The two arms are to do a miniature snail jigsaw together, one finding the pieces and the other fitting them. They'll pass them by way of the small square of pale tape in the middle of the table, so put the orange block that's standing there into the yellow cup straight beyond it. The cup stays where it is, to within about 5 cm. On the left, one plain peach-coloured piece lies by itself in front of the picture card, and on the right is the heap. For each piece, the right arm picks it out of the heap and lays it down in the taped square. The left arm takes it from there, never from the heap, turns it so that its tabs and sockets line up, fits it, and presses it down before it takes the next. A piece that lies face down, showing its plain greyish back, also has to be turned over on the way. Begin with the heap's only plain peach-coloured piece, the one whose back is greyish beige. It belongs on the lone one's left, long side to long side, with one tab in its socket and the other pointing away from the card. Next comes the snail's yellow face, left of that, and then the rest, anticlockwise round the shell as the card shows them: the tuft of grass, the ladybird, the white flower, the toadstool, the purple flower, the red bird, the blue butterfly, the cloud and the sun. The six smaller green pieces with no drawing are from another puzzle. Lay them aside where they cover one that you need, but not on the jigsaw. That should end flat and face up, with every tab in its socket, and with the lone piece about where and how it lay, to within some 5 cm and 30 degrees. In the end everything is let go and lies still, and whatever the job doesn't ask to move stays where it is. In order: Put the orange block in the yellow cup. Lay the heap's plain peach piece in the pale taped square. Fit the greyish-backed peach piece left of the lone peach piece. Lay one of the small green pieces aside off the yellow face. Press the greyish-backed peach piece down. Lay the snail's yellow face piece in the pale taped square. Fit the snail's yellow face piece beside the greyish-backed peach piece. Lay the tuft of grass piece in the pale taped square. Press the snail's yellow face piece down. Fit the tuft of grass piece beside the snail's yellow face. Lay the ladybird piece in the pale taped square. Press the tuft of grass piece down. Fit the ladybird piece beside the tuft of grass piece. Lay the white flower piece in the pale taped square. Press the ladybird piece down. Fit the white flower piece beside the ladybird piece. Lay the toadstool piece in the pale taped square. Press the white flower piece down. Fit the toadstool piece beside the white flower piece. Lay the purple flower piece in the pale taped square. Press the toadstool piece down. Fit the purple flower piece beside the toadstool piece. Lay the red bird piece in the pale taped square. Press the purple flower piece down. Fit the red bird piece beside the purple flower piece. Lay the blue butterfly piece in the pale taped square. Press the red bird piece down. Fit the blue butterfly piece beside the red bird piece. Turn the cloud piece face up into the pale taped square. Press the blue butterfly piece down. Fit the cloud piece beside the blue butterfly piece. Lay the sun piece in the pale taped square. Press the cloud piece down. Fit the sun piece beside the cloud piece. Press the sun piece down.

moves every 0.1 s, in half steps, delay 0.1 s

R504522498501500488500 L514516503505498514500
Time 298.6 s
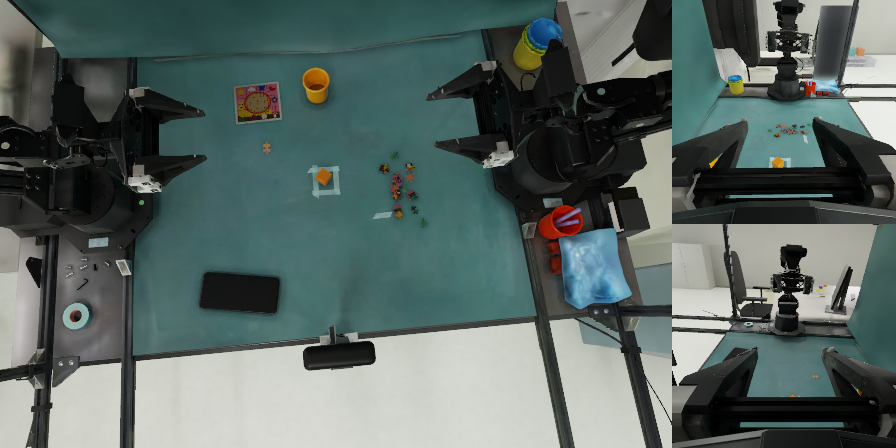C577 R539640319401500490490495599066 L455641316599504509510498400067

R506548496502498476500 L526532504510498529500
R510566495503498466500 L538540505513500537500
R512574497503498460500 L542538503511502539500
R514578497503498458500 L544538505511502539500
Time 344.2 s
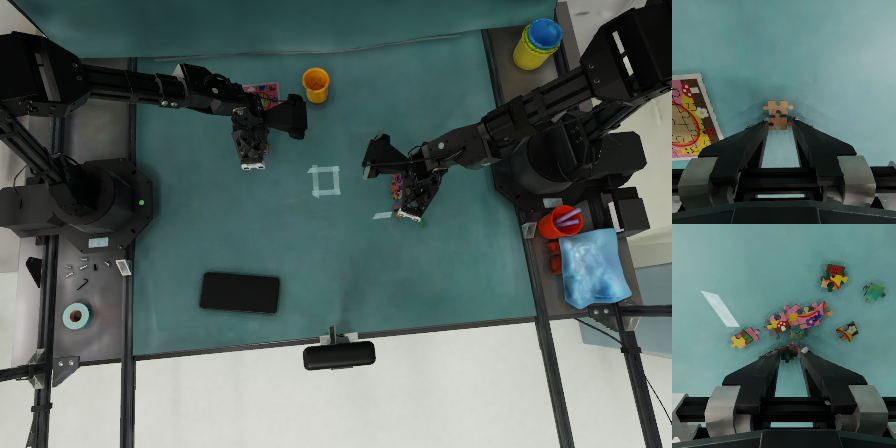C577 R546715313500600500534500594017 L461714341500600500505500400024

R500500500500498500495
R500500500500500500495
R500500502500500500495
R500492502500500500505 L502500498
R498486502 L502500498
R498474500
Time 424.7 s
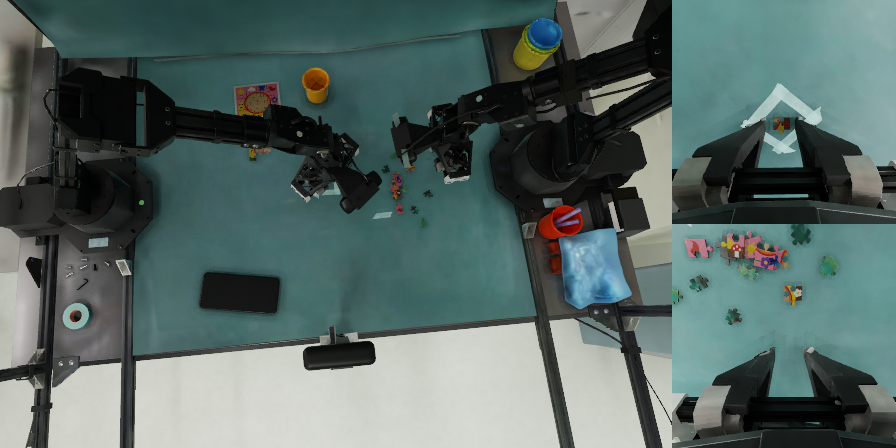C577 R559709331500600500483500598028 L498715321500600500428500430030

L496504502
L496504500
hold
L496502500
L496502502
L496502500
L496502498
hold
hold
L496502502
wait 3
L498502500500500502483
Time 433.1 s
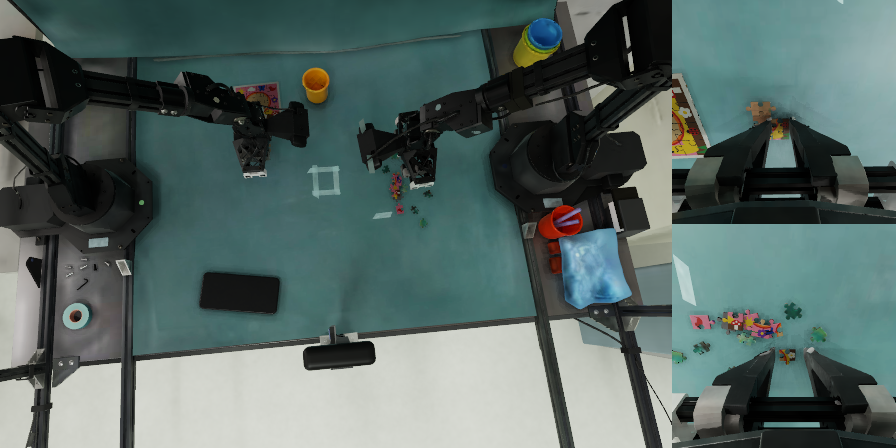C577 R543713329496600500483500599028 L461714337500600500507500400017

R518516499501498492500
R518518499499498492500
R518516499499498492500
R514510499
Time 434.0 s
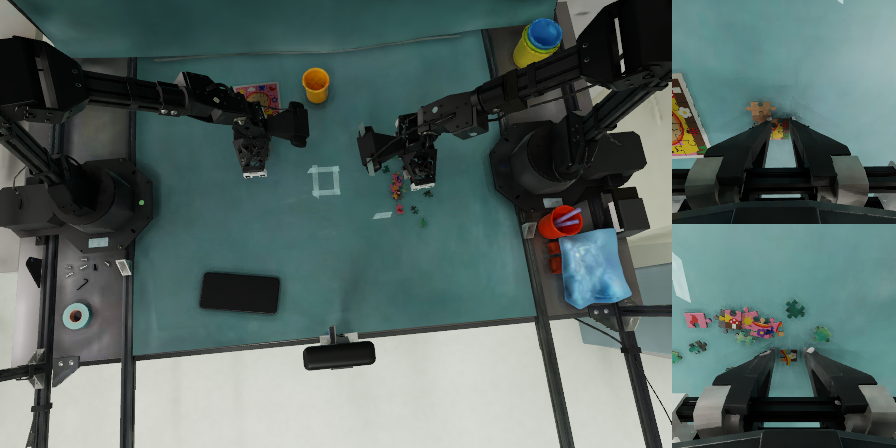C577 R544715329499600500482500598028 L461714337500600500507500400017

R510504501
R504502500
R504502500
R504502500
R504502500
R504502500
R506502500
R506502500
R504502500
R504502500
R504502498
R504502500500500500485
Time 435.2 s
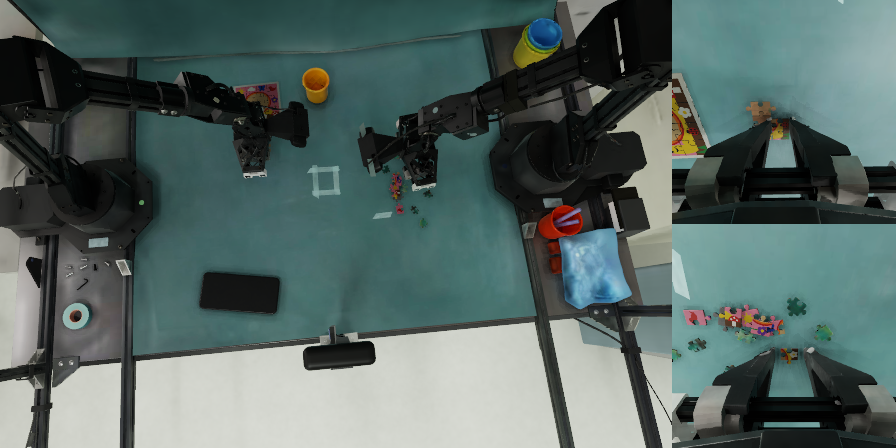C577 R545716329500600499481501598028 L461714337500600500507500400017

R506502500500500500485
R504502500500502500492
hold
hold
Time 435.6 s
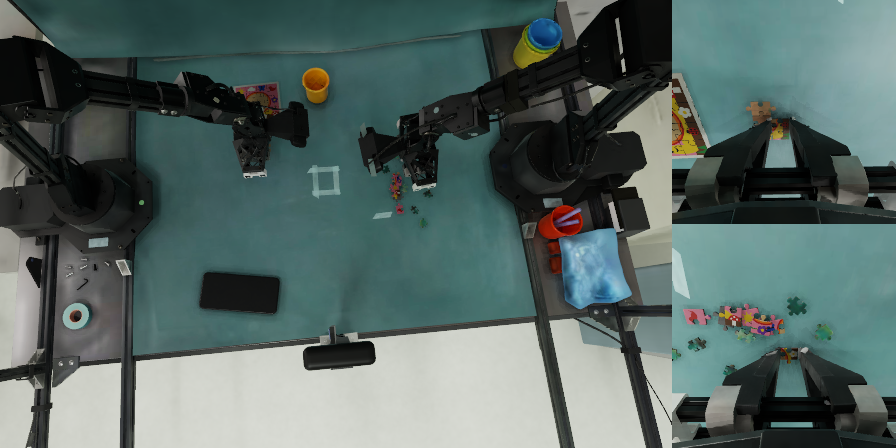C577 R545716329500600499481501598017 L461714337500600500507500400017

hold
R498494502500500502500
R494486500502500506500
R490478499501500508500
R484470501501500512500
R494466500501500510500
R506464500502500506500
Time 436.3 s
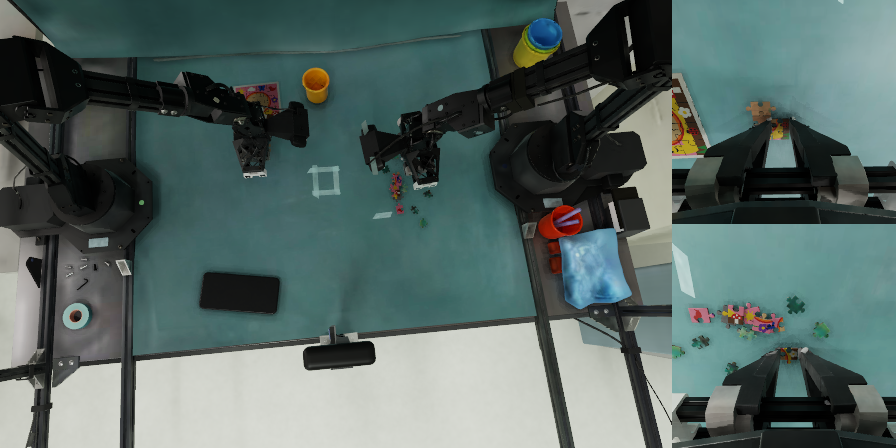C577 R544713329497600500481500598017 L461714337500600500507500400017

R506472500
R500484500
R496492500
R494492500
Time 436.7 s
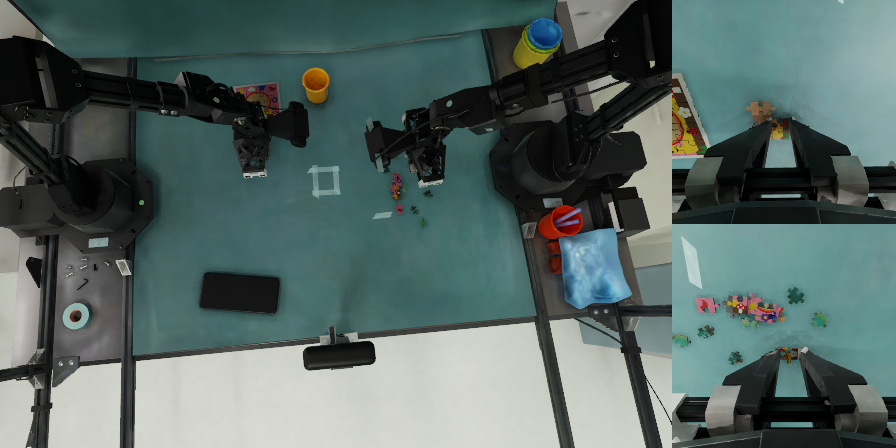C577 R546710329496600500481499598017 L461714337500600500507500400017

R492492499
R492492499
R492492499
R494496500
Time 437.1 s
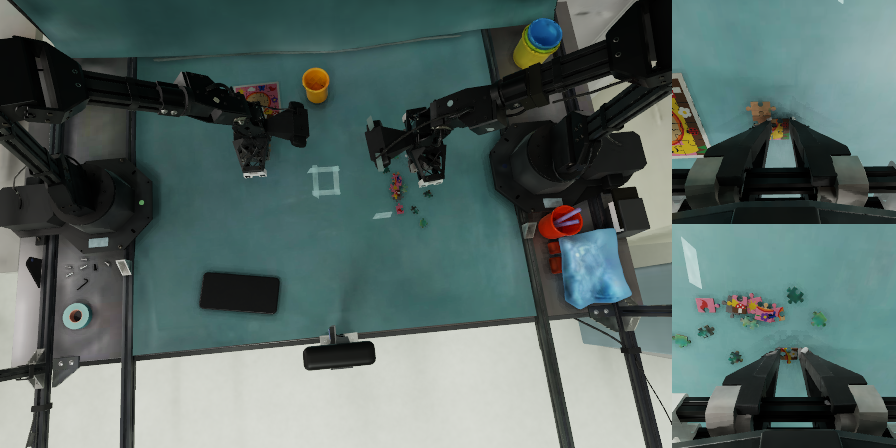C577 R546709329495600500481499598017 L461714337500600500507500400017

R496496500
R496498500
R496498500
R496498500
R496498500
hold
hold
hold
hold
hold
hold
hold
L502500500
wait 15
L500502500500500500514
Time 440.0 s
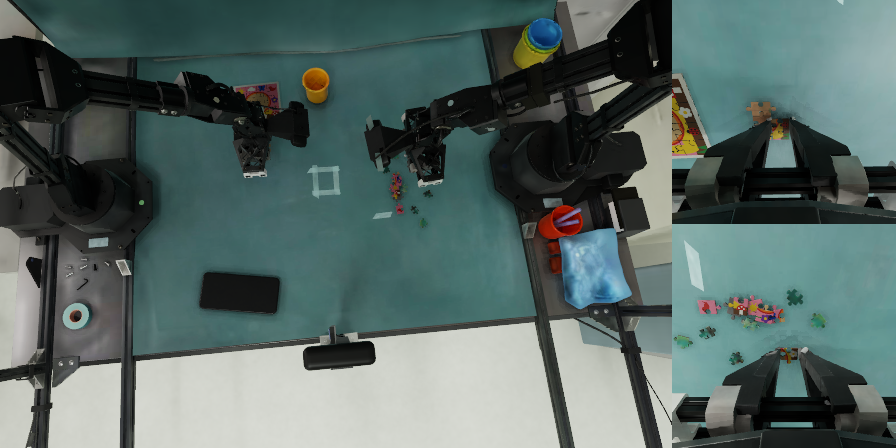C577 R545709329495600500481499598017 L461714337500600500507500400017

L500500500500500500505
hold
hold
hold
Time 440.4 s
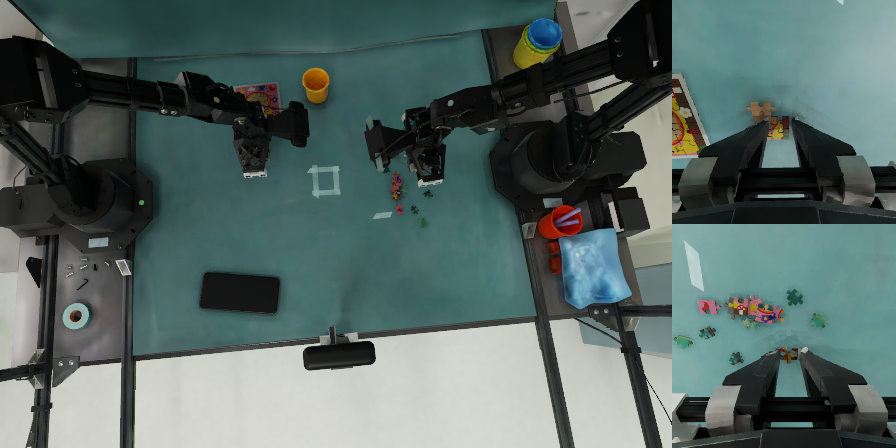C577 R545709329495600500481499598017 L461714337500600500507500400023

hold
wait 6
L502500500500500498484
L502498502500500498484
L502498500500500498492
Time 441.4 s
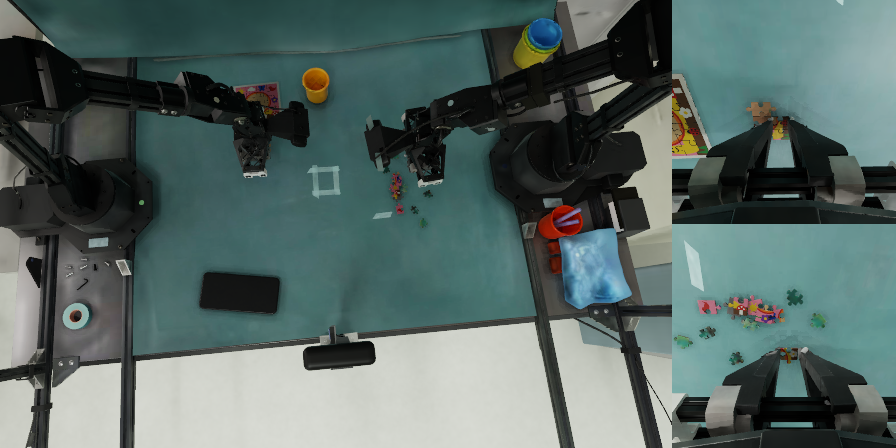C577 R545709329495600500481499598017 L461714337500600500507500400010

hold
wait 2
L496504500498500502500
L492512497498500504500
L494512498
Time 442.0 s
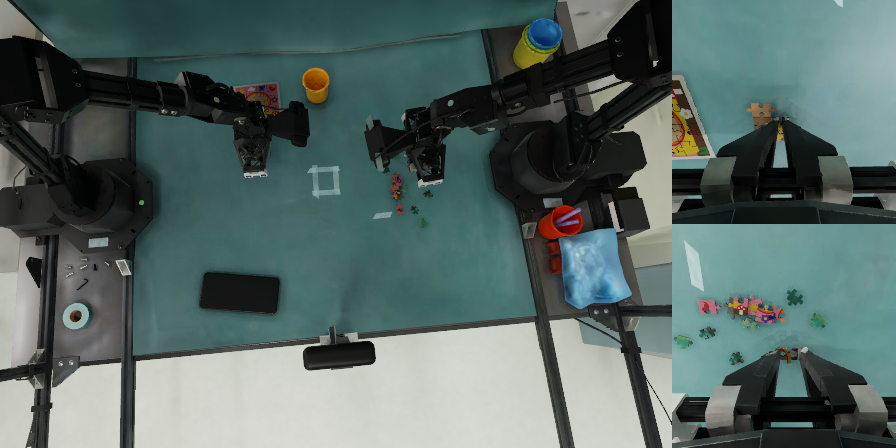C577 R545709329495600500481499598017 L462714337500600500507500400004

L494512498
L492510499
L494508500
L492510497
L492510499
L494508500
L494508498
L496506498
L494506500
L496506500
L496506498
L494508498
L496506500
L494506500
L496506500
R486500499500482500500 L498498500
R470502496500462500500 L500492500500500498500
R452502492502440498500 L506482504502498494500
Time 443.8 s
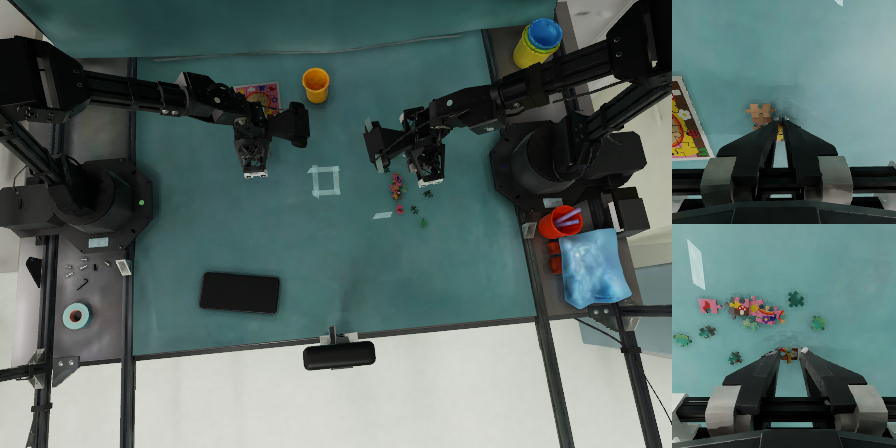C577 R544709329495600500475498597017 L462715337500600500507500400004

R442504492504424498500 L510474505503498492500
R433502489504414500500 L502472504503496490527
R431502487504412498500 L492474505503492490527
R431502487504412498500 L471478508505484484516
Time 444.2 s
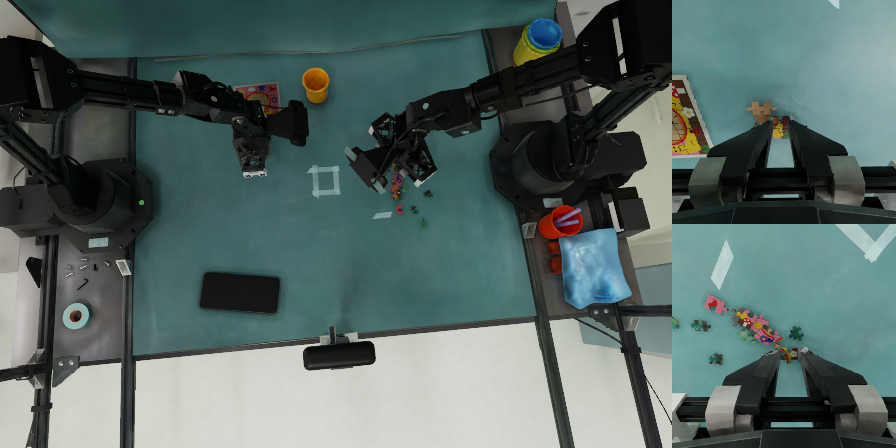C577 R534709328495600500432497574017 L462713337502600500507500400021

R431502487504412498500 L455480511506476478500
R429500489502410498500 L445480514506470474500
R429500489502410498500 L441482514508468473500
R429500487502412498500 L439484515508466473500
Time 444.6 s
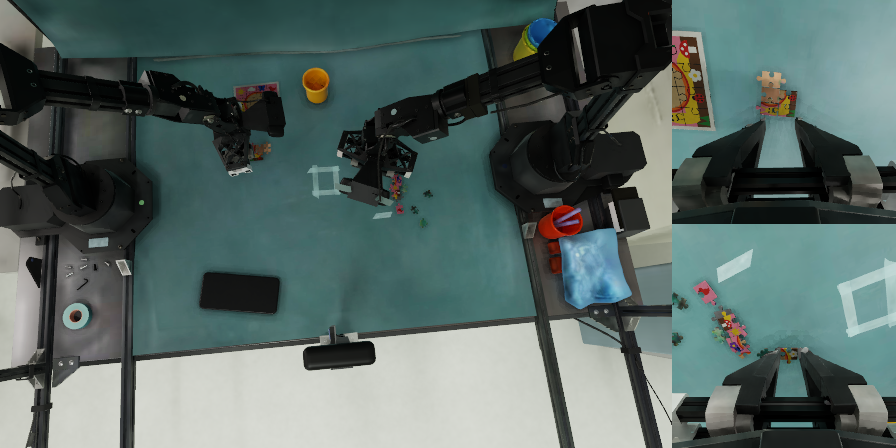C577 R522710326496600500403497524017 L453711338513599504520502402030

R429500485502412498500 L439486513506466474500
R429498487502412498500 L451488510504472478500
R429498487502412500500 L459492509503476482500
R439498487502422500500 L477492506503484488500
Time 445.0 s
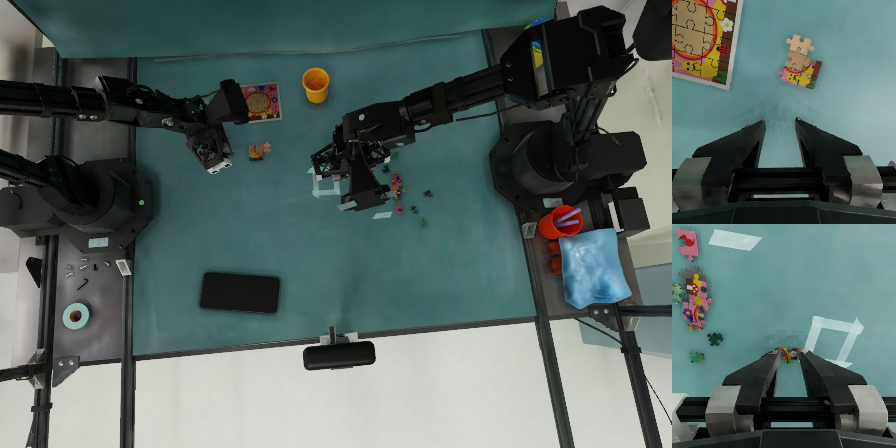C577 R508711324498600500408498460017 L443709340526596511539500408030

R445498490502434500500 L490496503502492494500
R455498491500452500500 L496498502
R463500491500466500500
R474504494500482500500
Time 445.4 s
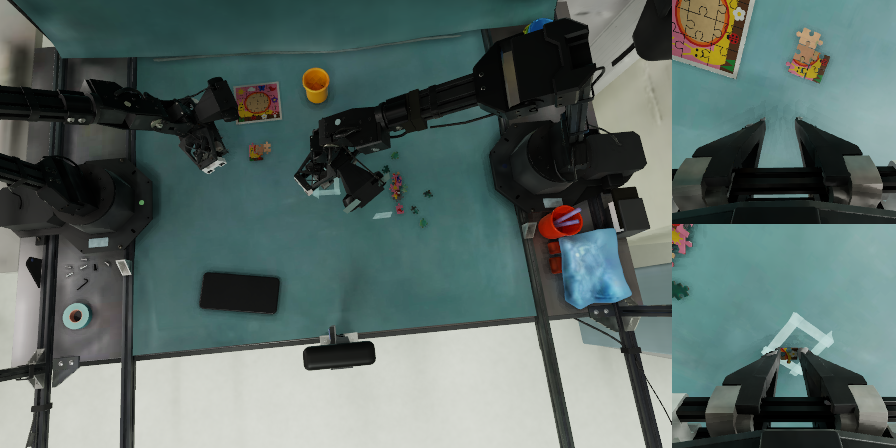C577 R500711323498600500425498434017 L442709341527595513541500409030

R485510493500492500500
R492508493
R496502496
R498498498
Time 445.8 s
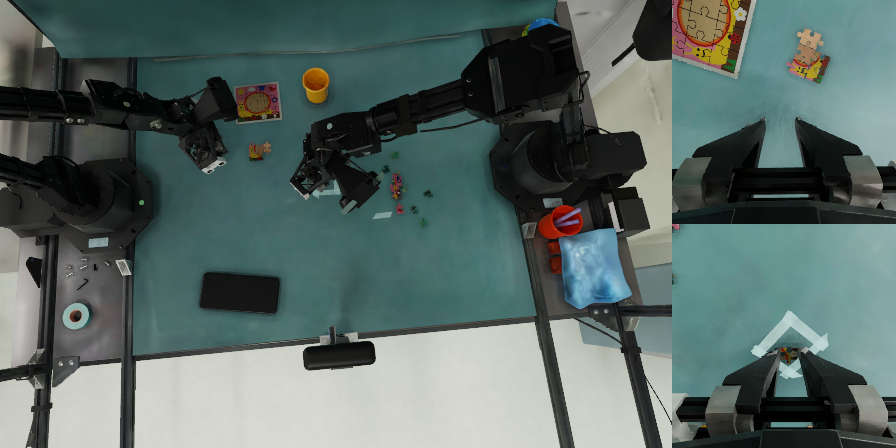C577 R498714323499600500428499431017 L442708341528595513542500409030

R500500496500498498500
R500500496
R500500496
R500500496
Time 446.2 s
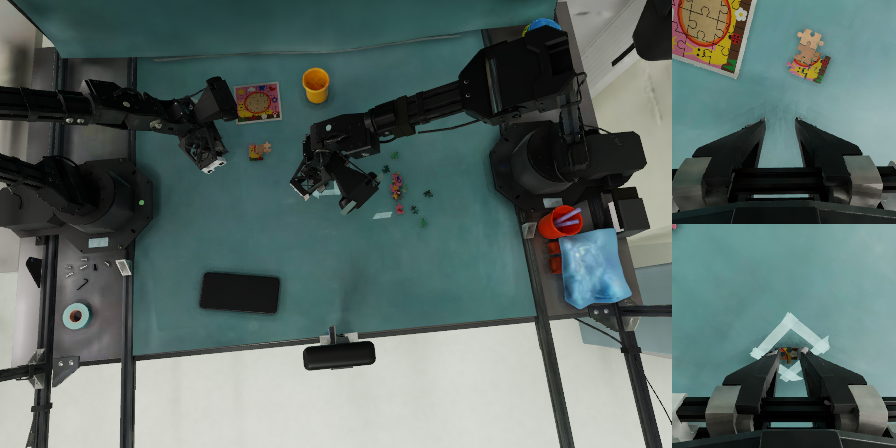C577 R498715323500600500428500430017 L442708341528595513542500409030

R500502496
hold
R500498496
R502496496
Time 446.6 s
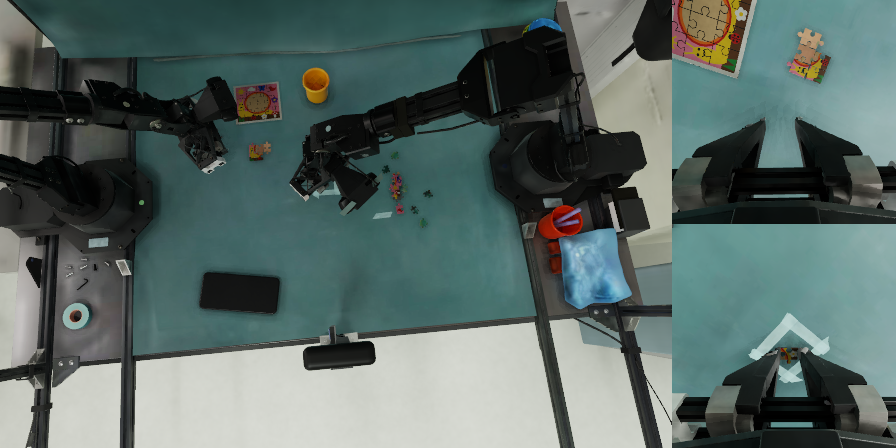C577 R498716323499600500428500430017 L441708341528595513542500409030

R504496496
R502496498
R504496498
R502496498
R502496498
R502496498
R502496498
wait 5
R498498502
hold
R498498502500500498511
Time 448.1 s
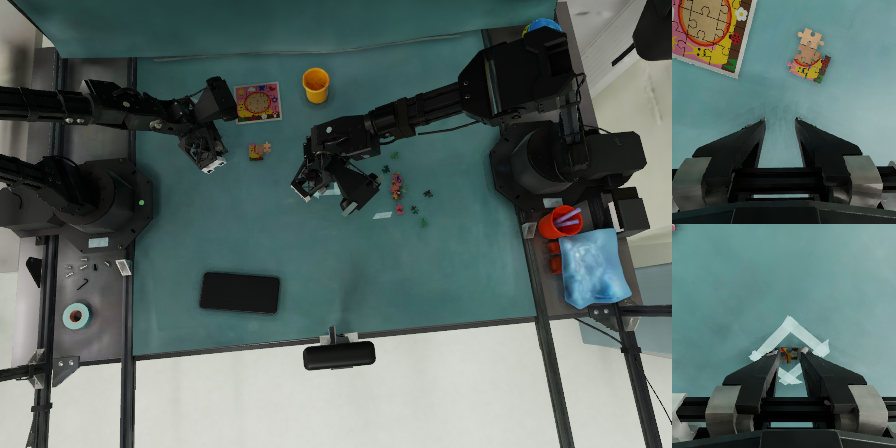C577 R498716322500600500429500430017 L441708341528595513542500409030

R498498502500500500511
R498498502500500500507
R496498502
R494498502
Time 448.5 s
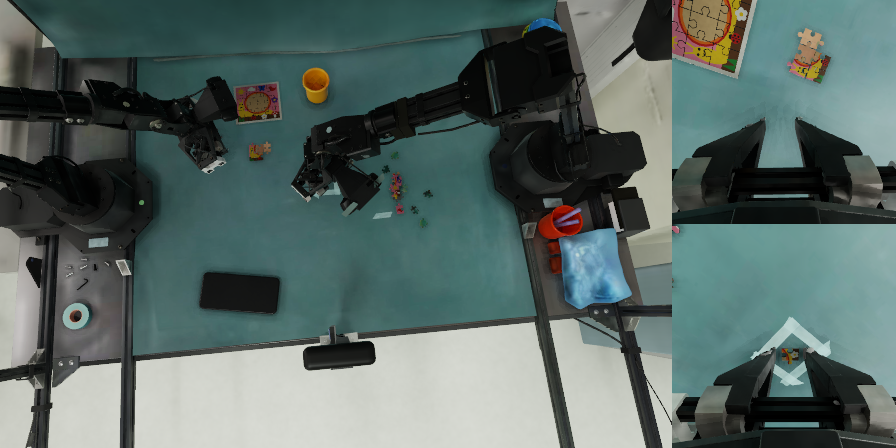C577 R499716322500600500429501430027 L441708341528595513542500409030

R496498502
R494490500
R490482501500500504500
R490476501500500506500
R492472501499500508500
R500476500500502506500
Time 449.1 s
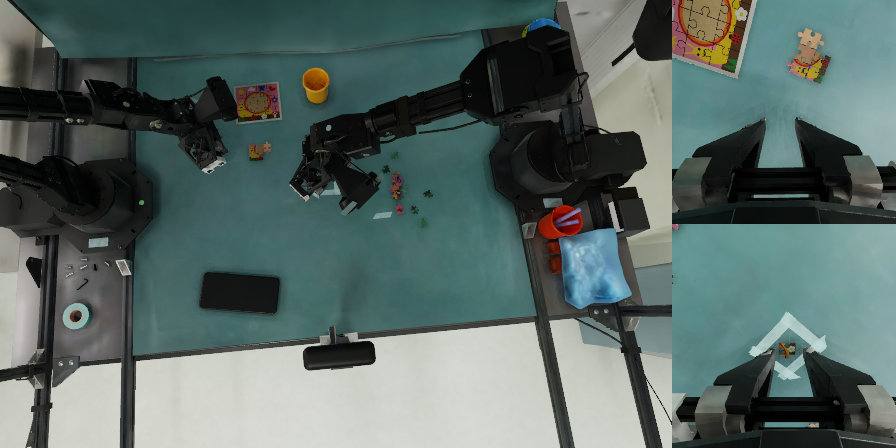C577 R497712322498600500429499430027 L441708341528595513542500409030

R512482501500504502500
R540490495500514500500
R565498495498526498500
R587500491498534498500 L521488494500514504500
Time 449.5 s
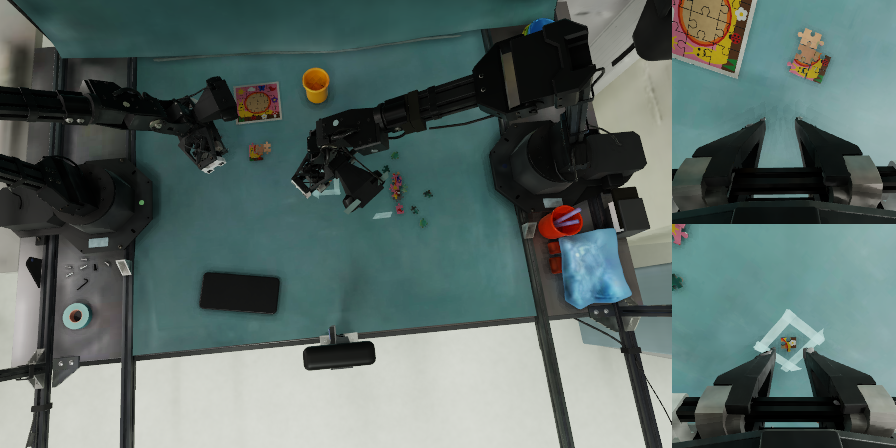C577 R500709322496600500426497433027 L441708341528595513542500409030

R601502486498538496500 L541476487501530508500
R608502484498540496500 L574474476503550512500
R613506485498540494500 L595478467505564516500
R617508485500540494500 L609484460504572520500
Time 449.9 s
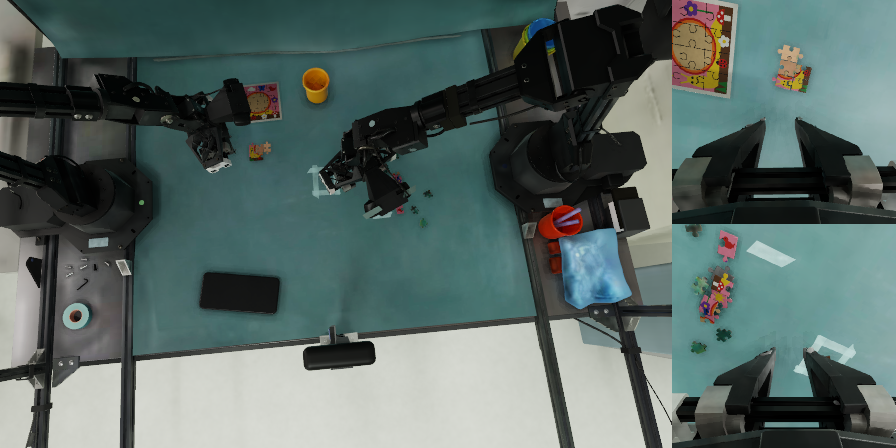C577 R516708320496600500412496453027 L449705339525596509524503403030

R619510485500542494500 L617488459504574520500
R621510485500540494500 L622494457504574520500
R623510487500540494500 L620496455505572518500
R615510489500534494500 L622498455503570518500
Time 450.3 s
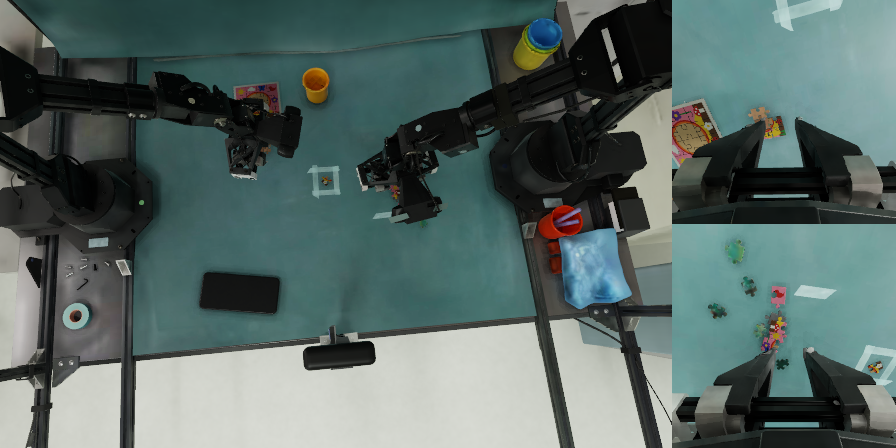C577 R537707317497600500402497481027 L471703331514599503473506404030

R605512490500530494500 L620500455501568518500
R583514492500522494500 L611502458501562516500
R567516495501516492500 L601504462501556514500
R542516499501510492500 L581508468499542510500
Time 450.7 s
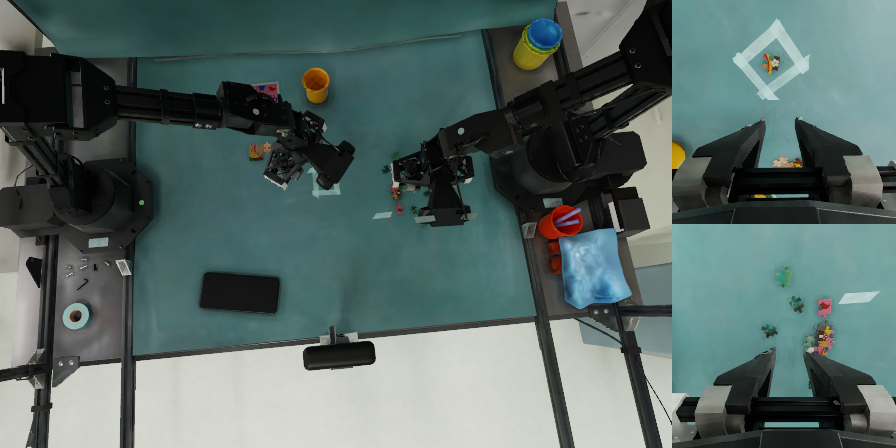C577 R550706316497600499400497495027 L488704326504600500442503419030

R526516502501504492500 L564512473499530508500
R518516503501502492500 L542524481500516502500
R518516501501502492500 L527534484500508500500
R518516503503502492500 L517520489500506498500
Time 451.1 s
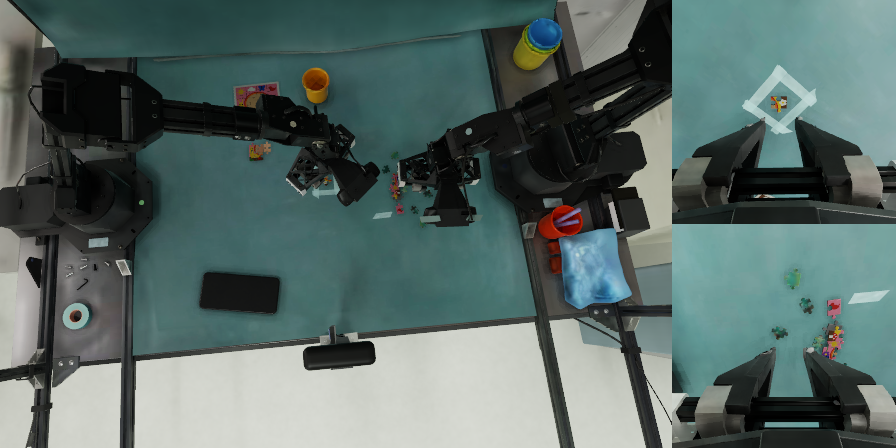C577 R552706315497600499400497497027 L496710323499600500430499429030

R516516503502502494500 L515502491
R512514501 L513490491500504496500
R510510501 L511488491
R506506500 L509490489
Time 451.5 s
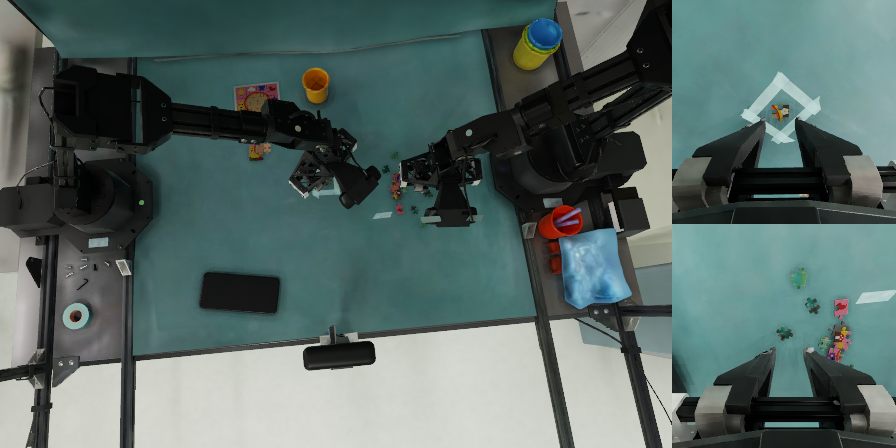C577 R553708316499600500400499498027 L497712323498600500429499429030

L509490491
L509490491
L506492494
L502494498
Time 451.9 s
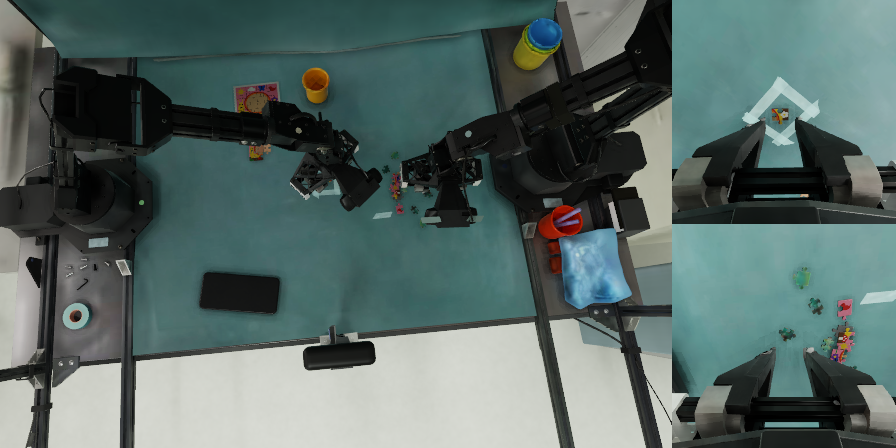C577 R554708316500600500400500498027 L498712322499600500429499430030

L500496500
L500496500
L502496500
L502494500
L502496500
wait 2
L504504500500500496500
L508508501500498494500
L504512500
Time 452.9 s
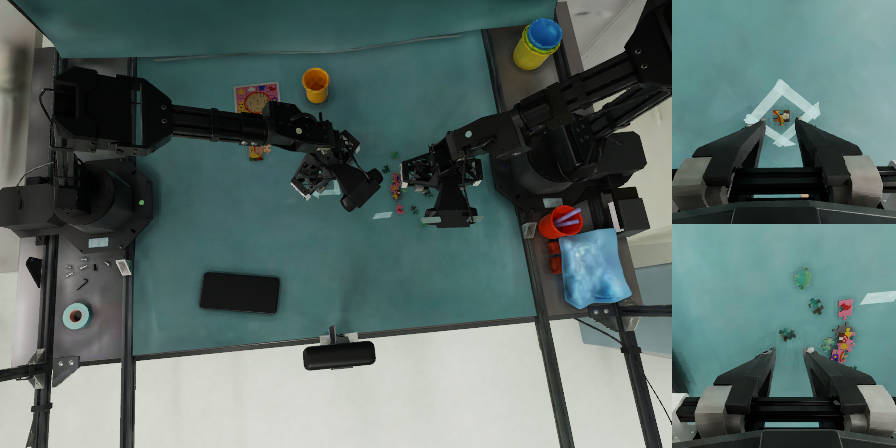C577 R554708316500600500400500498027 L499711322502600500428501430030

L496514500
L492516499
L488520499498500506500
L488520499498500506500
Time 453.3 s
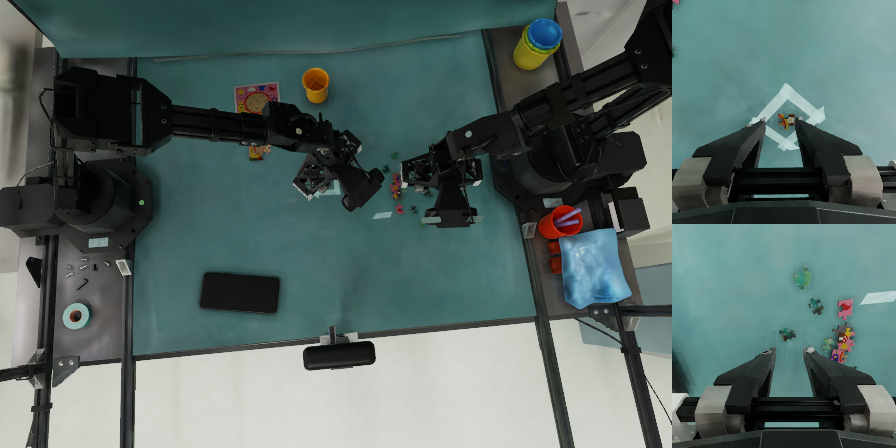C577 R554708316500600500400500498027 L500712322503600500428503430030

L488520499500500506500
L486524499500498506500
L486528499499498508500
L486528499499500508500
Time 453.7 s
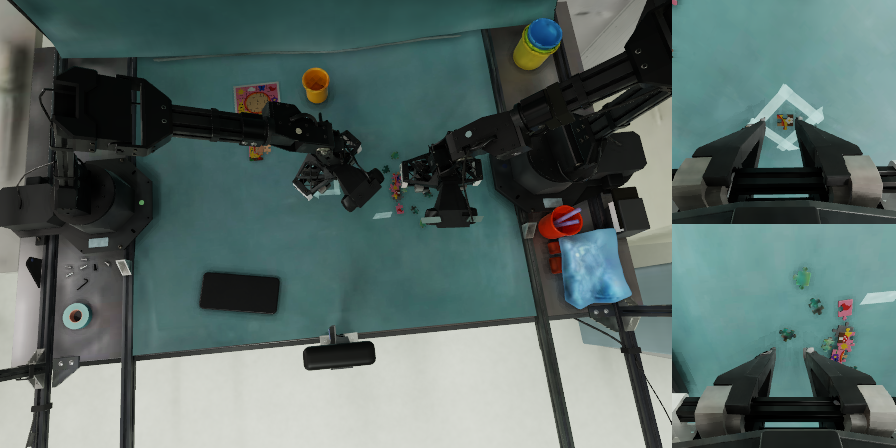C577 R554708316500600500400500498027 L500712321503600500428502430030

L488524501500498506500
L488522501
L490520501
L488520501
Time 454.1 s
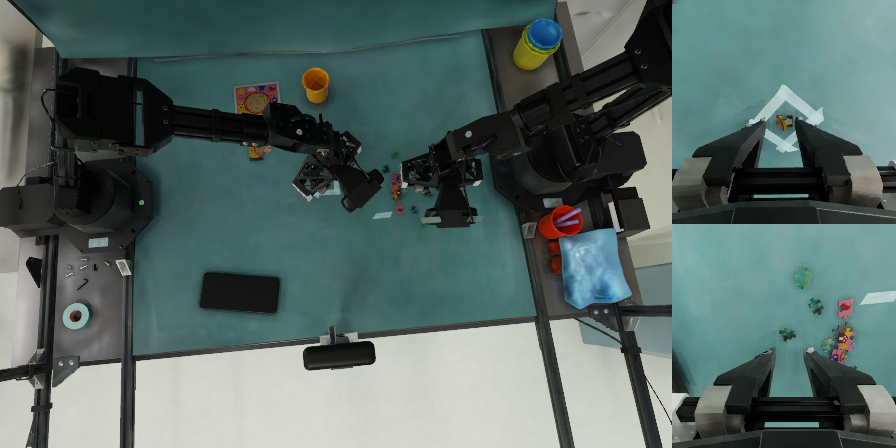C577 R554708316500600500400500498027 L500713321502600500428502430030

L488520501500500506500
L490518501
L494510500
L496506500
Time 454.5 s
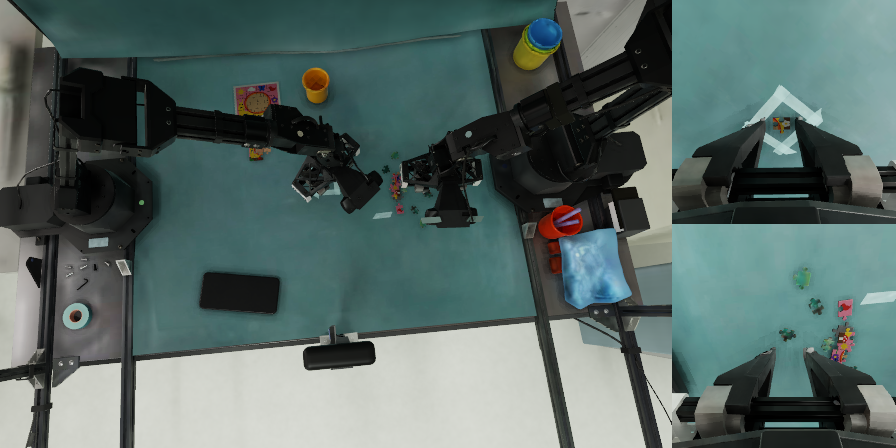C577 R554708316500600500400500498027 L499715321500600499428500430030

L498504500
hold
hold
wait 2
L500500502500500500483
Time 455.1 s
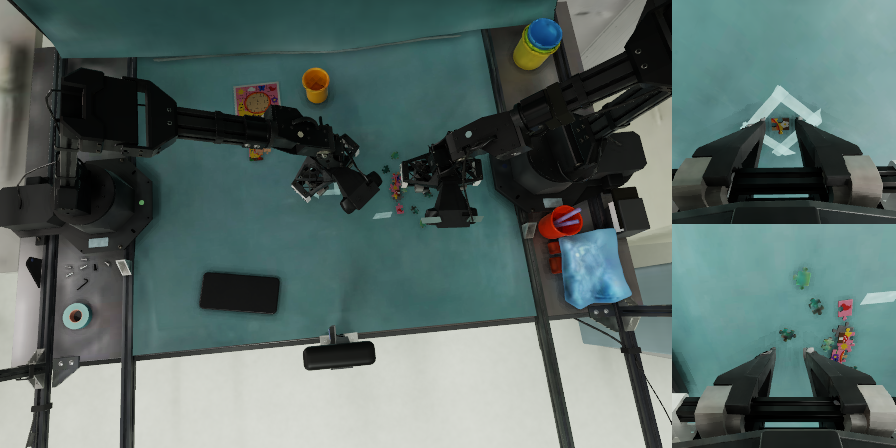C577 R554708316500600500400500498027 L499715321500600499428500430030

L500500500500500500483
L500500498500500500490
hold
hold
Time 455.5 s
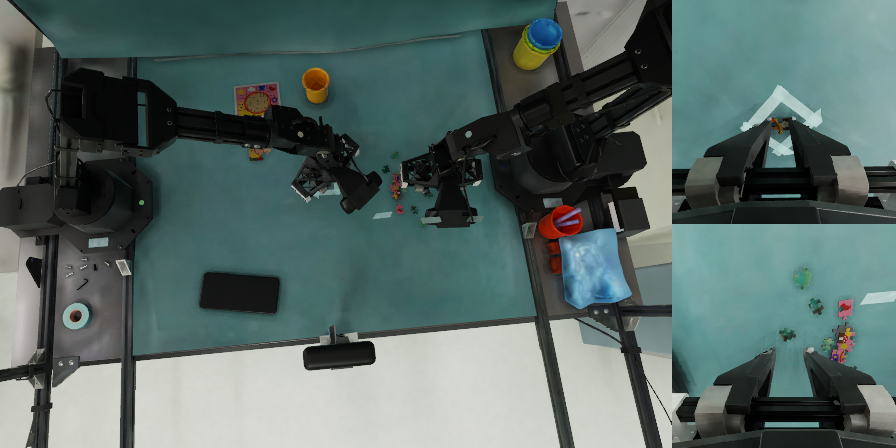C577 R554708316500600500400500498027 L498715321500600500428500431017

hold
L502492502500500498506
L506484502
L508476501500500494500
L512468501501500492500
L506464504501496492500
L498460506500494494500
L481462515500482494500
L464468523500470496500
L453474533500462496500
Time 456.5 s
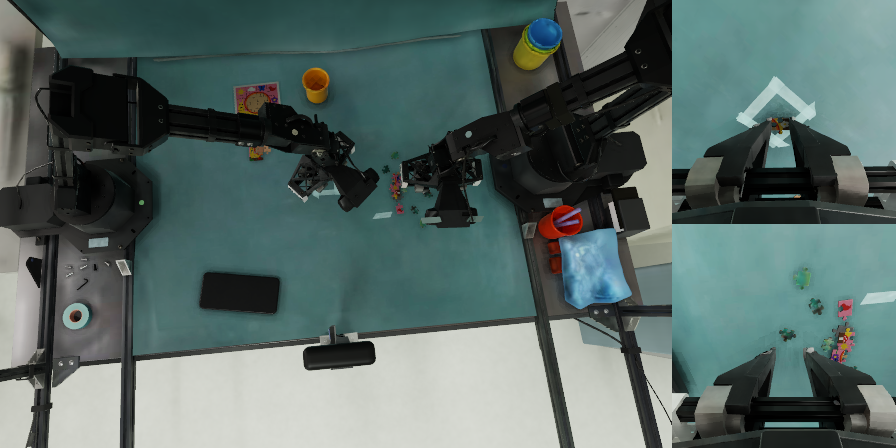C577 R554708316500600500400500498027 L496713322500600500433500426017

L451476536500458494500
L451478536500458494500
L451480534500458496500
L451480532500458496500
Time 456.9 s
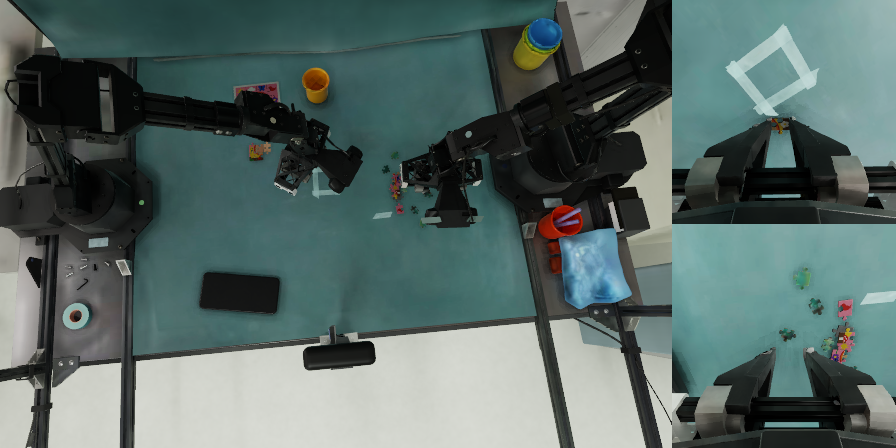C577 R554708316500600500400500498027 L486712327500600500454499411017

L449482532500458496500
L450486530500458498500
L452486530500458498500
L452488530500458498500
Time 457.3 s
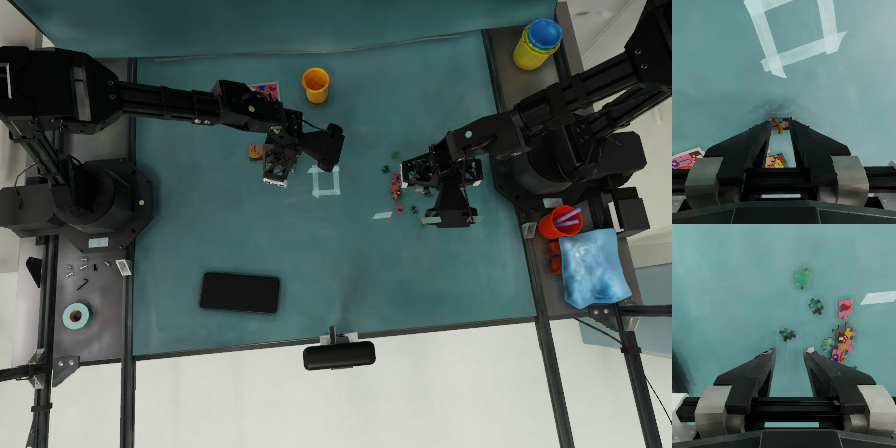C577 R554708316500600500400500498027 L476711331499600499478499402017

L452490530502458496500
L458498527502468496500
L464502523500480496500
L479508516500490496500
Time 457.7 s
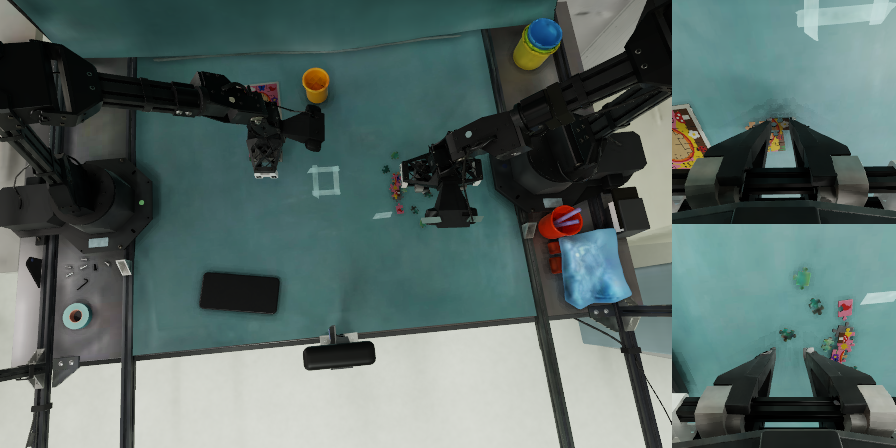C577 R554708316500600500400500498027 L468712336498600499501499400017

L493508512500494496500
L502502504
L502498504
hold
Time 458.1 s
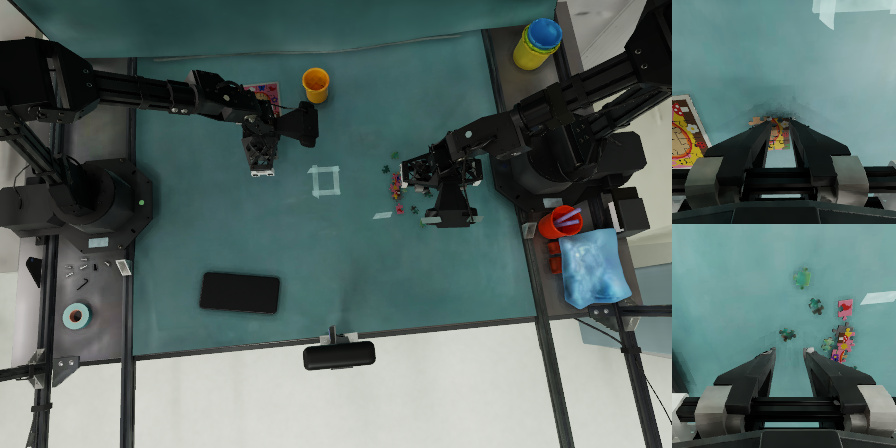C577 R554708316500600500400500498027 L466714337500600499503499400017

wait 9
R480502498 L500500500
R456502497 L498502498
R430502495
R412502493
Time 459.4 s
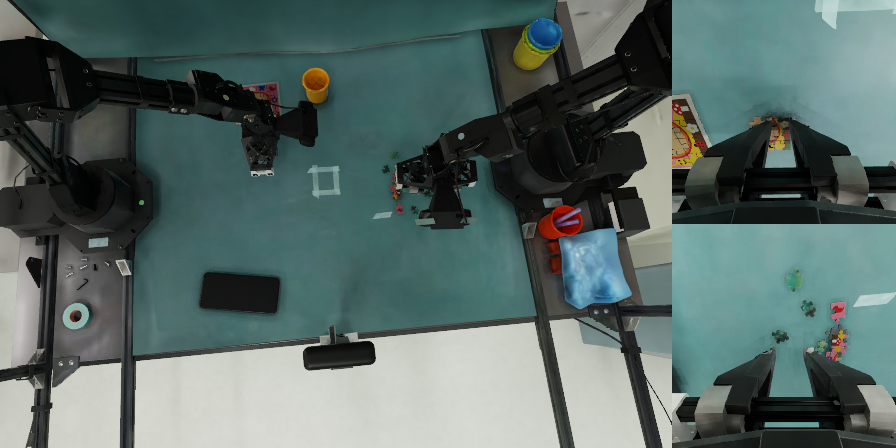C577 R550709315500600500400500498027 L466714337500600499504499400017

R422504496
R438504499
R460506501
R474510502
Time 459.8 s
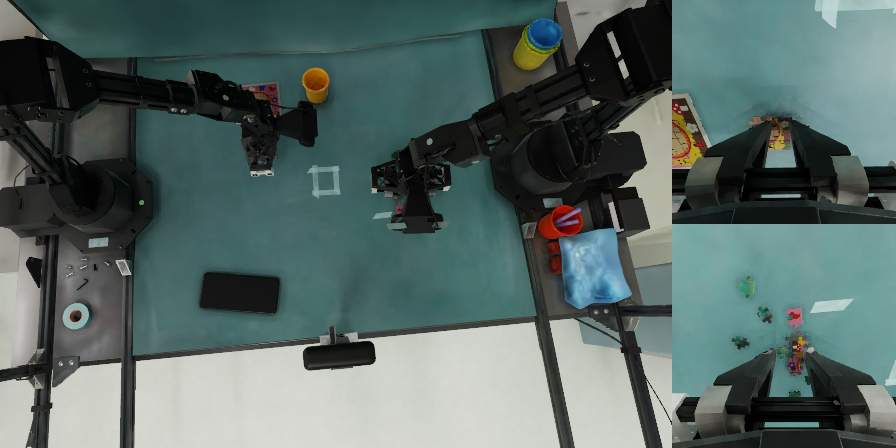C577 R539711314501600500400501498027 L465714337500600499504499400017

R482504503
R486498503
R488496503
R490496503
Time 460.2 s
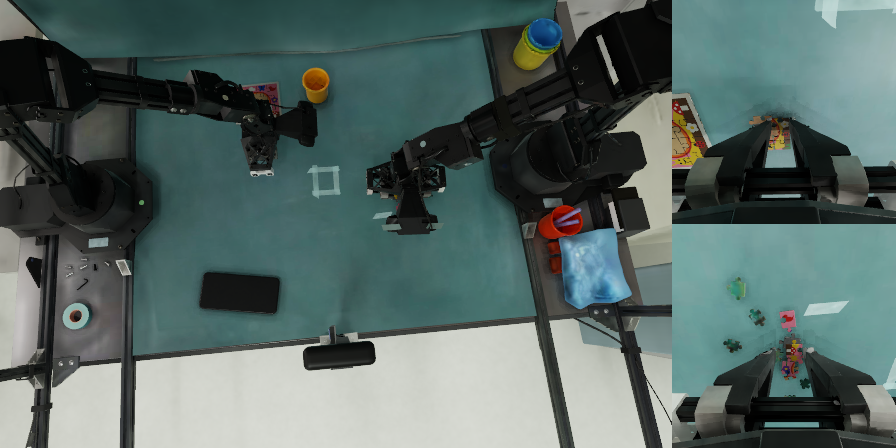C577 R538712314501600500400501498027 L465714337500600499504499400017

R492496503
R492496503
R496498502
R496498500
